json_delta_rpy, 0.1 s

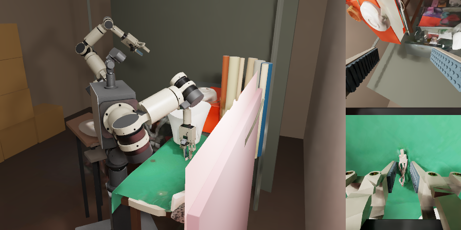R 369 -135 18, 6 5 -100, -55 83 1, 23. L 341 521 496, 78 2 -63, -31 88 -36, 76. Camera -230 -1394 766, 35 87 -34, 93 -37 0

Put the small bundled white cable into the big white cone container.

{"right": {"position": {"x": 0.5, "y": -0.2, "z": -0.5}}}
